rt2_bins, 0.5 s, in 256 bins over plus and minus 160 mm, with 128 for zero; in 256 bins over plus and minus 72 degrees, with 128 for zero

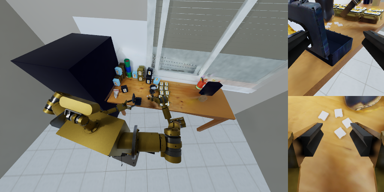R 597 -196 67, 59 31 -74, 48 -88 2, 44. L 424 2 87, 74 -63 -22, -65 -76 0, 80. Camera -88 -302 1031, 57 17 -80, 30 -95 0

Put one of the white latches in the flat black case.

0 131 120 125 129 127 123 132 128 128 128 128 128 128 26
